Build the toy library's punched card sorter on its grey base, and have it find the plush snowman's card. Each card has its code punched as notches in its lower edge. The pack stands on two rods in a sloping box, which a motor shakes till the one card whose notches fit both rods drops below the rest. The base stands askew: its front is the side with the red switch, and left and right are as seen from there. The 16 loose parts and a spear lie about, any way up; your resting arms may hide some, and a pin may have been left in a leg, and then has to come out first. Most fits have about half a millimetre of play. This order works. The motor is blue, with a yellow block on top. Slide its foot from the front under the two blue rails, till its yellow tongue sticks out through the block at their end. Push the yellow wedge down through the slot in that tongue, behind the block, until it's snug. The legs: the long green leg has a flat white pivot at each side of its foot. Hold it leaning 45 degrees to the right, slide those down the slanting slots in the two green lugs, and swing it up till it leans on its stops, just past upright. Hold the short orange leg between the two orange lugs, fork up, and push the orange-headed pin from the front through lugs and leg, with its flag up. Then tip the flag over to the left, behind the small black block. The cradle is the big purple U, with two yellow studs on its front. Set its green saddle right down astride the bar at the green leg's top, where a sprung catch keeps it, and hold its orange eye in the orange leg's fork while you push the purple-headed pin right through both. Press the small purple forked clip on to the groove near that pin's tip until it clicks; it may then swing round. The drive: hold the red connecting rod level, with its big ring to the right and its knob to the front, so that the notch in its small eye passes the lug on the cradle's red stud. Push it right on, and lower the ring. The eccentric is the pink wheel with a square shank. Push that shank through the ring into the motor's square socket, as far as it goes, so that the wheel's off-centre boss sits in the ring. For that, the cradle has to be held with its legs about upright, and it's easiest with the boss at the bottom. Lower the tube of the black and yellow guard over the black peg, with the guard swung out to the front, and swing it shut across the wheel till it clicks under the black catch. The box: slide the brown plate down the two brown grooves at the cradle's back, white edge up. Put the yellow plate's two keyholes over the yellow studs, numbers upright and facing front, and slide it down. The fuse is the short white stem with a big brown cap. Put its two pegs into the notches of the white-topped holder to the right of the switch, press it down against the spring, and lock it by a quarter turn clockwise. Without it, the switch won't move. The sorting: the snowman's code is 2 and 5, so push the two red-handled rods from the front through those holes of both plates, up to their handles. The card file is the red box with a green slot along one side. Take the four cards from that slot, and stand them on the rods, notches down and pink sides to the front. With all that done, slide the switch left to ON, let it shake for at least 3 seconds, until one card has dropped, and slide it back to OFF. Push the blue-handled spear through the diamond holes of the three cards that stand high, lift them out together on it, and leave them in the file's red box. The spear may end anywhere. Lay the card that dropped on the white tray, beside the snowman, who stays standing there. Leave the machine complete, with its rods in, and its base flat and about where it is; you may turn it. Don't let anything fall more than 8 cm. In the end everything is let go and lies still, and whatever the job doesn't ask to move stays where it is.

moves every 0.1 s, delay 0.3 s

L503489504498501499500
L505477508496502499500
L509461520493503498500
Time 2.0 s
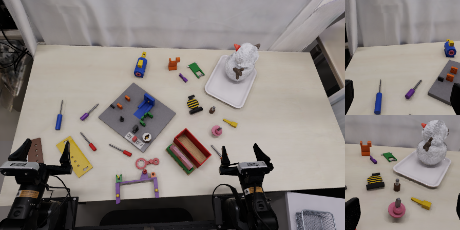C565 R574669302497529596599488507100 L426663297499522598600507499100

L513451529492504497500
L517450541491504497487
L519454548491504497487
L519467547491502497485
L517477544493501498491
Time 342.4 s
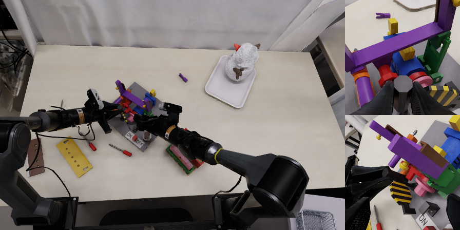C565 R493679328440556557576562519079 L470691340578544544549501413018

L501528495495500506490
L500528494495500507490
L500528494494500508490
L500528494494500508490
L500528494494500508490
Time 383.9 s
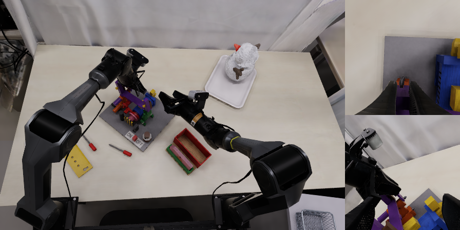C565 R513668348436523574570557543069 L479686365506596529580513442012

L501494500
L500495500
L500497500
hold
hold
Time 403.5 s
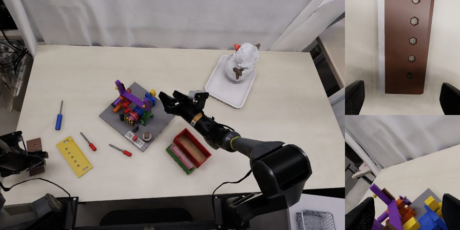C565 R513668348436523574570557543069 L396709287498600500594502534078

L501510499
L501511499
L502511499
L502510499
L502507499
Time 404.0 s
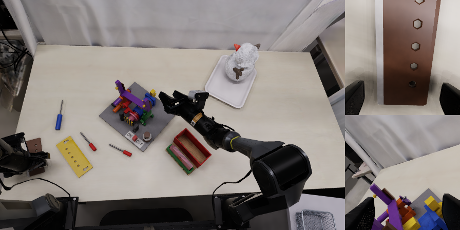C565 R513668348436523574570557543069 L396713287498600500594502535078

L501504499
L501503499
L502502499
L502502499
L502502499
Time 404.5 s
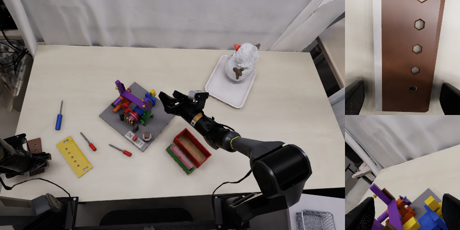C565 R513668348436523574570557543069 L396715287498600500594502535078

L501502499
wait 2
L501501499500500499460
L501501499500500499460
L502501499499500499460
L502501499499500499460
L502501499499500499460
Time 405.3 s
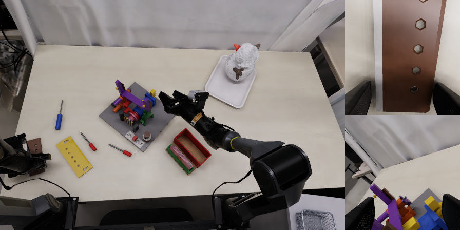C565 R513668348436523574570557543069 L395715287498600500594502535057

L502501499499500499460
L502501499
L502501499
L502501499
L502501499
L502501499
L502501499
L502501499
L502501499
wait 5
R501499504501502496500 L501488500
R502498508501503493500 L500474500500500501490
R505496515501505487500 L501472509503507503490
R507490521502507484500 L500475521507514507490
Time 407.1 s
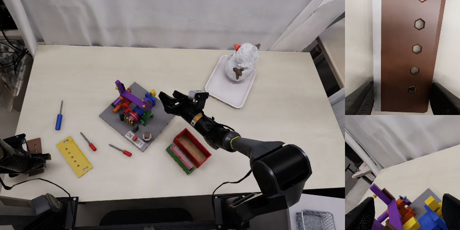C565 R513668348437523574571556543069 L396715287499600500594501535057

R507485522501507481492 L500484529509520509490
R507483520500507479492 L500488533511522510490
R502482511496503478485 L500490536512523511490
R497482503493500478489 L501490538513523511490
R489481492490494481482 L504490538513523511490
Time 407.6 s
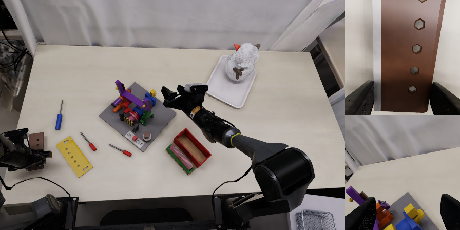C565 R516667356450536579585537537062 L398708292495600505598504519057

R482481484488489483487 L506489537513523511490
R476482477487485487484 L509489536513523511490
R473483472488482489489 L511489535513523510490
R471485470488480492492 L514488534513523510490
R469487469488479494500 L517487533513523510490
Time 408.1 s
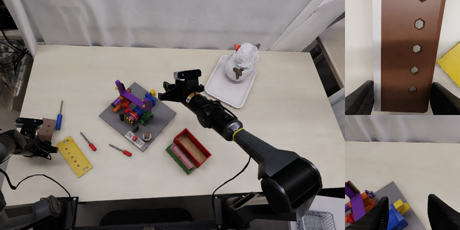C565 R513662354458559569590516541035 L400707306487596523598516489057

R468490470489478496500 L520486533513522509490
R468494471489477497500 L521485532514522509490
R468499473489476498500 L523484531514522509490
R467500474489476499500 L525484530514521509490
R469500475490477500500 L528483529514521508490
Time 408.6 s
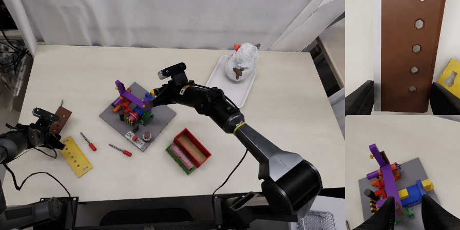C565 R502658343448572545577516562027 L407704319487590541587531461057

R472499477491478501500 L529482527515521508490
R476498479493481502500 L532481525515521508490
R480496482495484502500 L533480524515522507490
R486495488497490502500 L535479523516521507490
R491495492498495502500 L538478521516521507490
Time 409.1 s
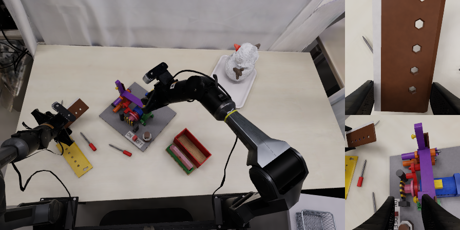C565 R492660334440578519556524579027 L418699329492580559568548444057

R493495494499497502500 L540477518516521507490
R494495495 L540476516517520507490
R494495495 L541475513517520506490
R494496495 L542474512517520505490
R495496496 L529480509513513503490
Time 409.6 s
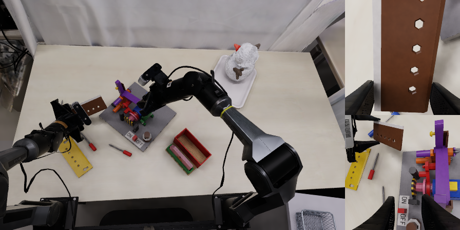C565 R490660332438578513550526583027 L433693336505568573543564437057

R497497497 L530479506513513503490
R499499499 L534477504514515503490
L528480503512512502490
L531478502513513502490
L536476500515515503490
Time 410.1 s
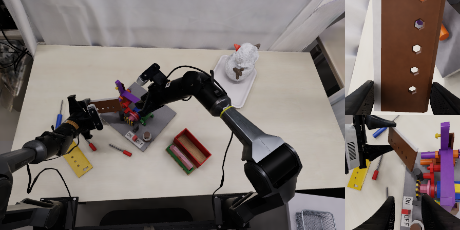C565 R489659331437577512548527583027 L447687339518557580525577441057

L530478500513513502490
L532477498514513502490
L533476495514513501490
L531477495514512501490
L527478495513511500490
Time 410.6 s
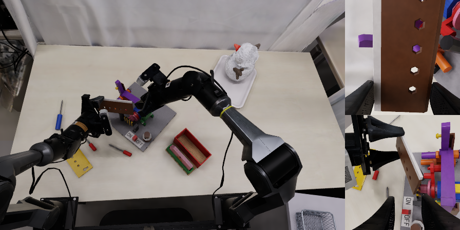C565 R489659331437577511548527583027 L458682339530546584511585449057

L524479495511509500490
L522481495510508499490
L519482495509508499490
L514484497508505498490
L512485497507505498490
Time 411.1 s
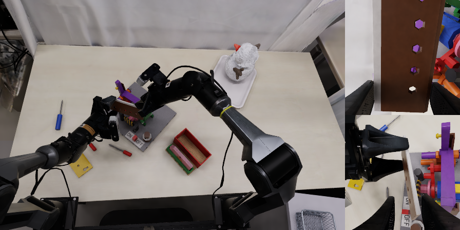C565 R489659331437577511548527583027 L470677337542536583501592460057

L512486496506505499490
L511487496506504499490
L511486496506504499490
L511485496506505498490
L509486498506503498490
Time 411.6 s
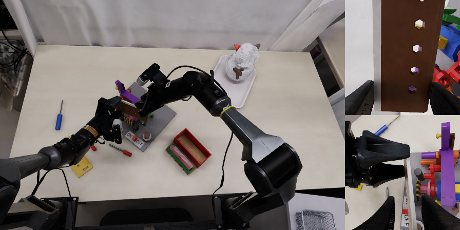C565 R489659331437577511548527583027 L473675336546532583498594465057

L507487498505503497490
L506488499504502498490
L504490499503501498490
L503491500503501498490
L503490500503501497490
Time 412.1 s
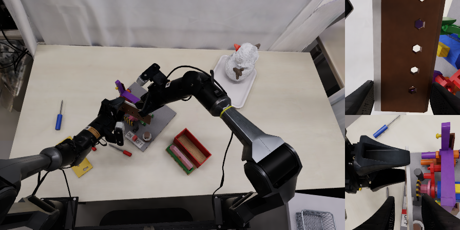C565 R489659331437577511548527583027 L475673335548529582497595468057

L502490500502501497490
L502492500502501498490
L501493500
L501494500
L500495501
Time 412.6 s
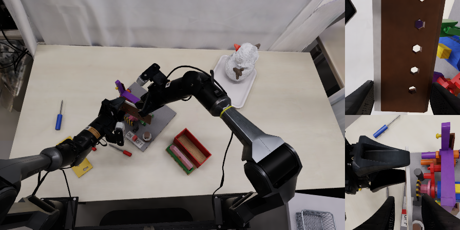C565 R489659331437577511548527583027 L476672335550528582497595469057

L500497501
hold
hold
hold
hold
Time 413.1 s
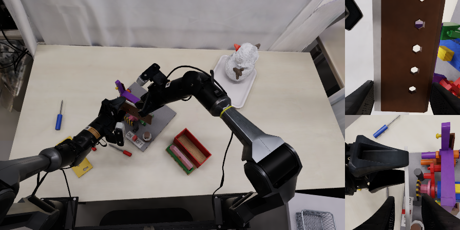C565 R489659331437577511548527583027 L476671335550527582497595470057

hold
R494507500500501501500
R490512501
R489514501500502502500
R489514501
R491512501
R492510501501501501500
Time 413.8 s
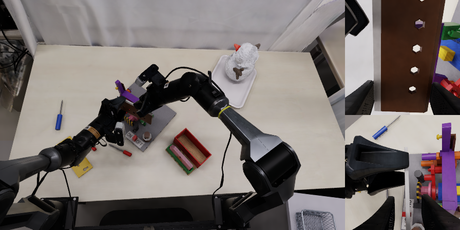C565 R487661331436576512549528583027 L476671335550527582497595470057

R494508500
R494507500
R494507500
R494508501
R494507500
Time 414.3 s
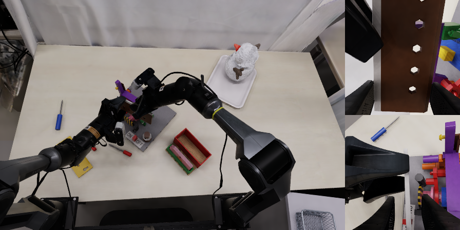C565 R484665332436575513550528582027 L476671335550527582497595470057

R496504500
R498502500
hold
hold
hold
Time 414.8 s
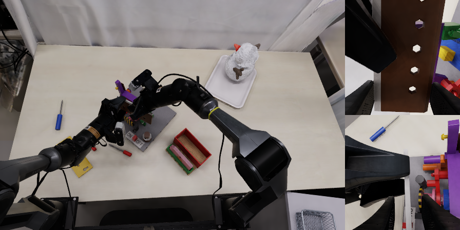C565 R482667332436575513550528582027 L476671335550527582497595470057

R499500499500500500473
R499500499500500500473
R500500499500500500488
hold
hold
hold
